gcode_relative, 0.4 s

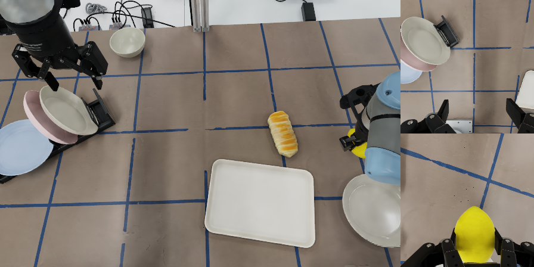R 447 -440 95, 8 -26 -96, 27 -93 27, 56. L 491 253 349, -11 2 -99, 0 -100 -2, 88. Camera 173 -15 785, 42 3 -91, -2 -100 -4

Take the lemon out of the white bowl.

T1 G91 G1 X2.3 Y0.9 Z-37.4 A0.3 B0.1 C-1.2 S16.4
